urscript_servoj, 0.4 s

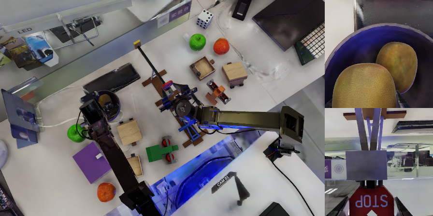R joints 39 112 79 4 42 -158, 492 -63 152, 91 -12 -40, 13 99 2, 45. L joints -7 145 139 -49 2 3, 617 216 69, 52 -11 -85, -18 -98 1, 56. Camera 277 158 1062, 17 -16 -97, -63 -77 1
servoj([0.6781, 1.9465, 1.3787, 0.0659, 0.7268, -2.7541]) # right
rq_move(117) # right
servoj([-0.1203, 2.5337, 2.4229, -0.8499, 0.0414, 0.0507]) # left
rq_move(86) # left

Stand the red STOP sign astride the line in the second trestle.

rq_move(255) # right
servoj([-0.1208, 2.5330, 2.4291, -0.8483, 0.0321, 0.0432]) # left
rq_move(210) # left
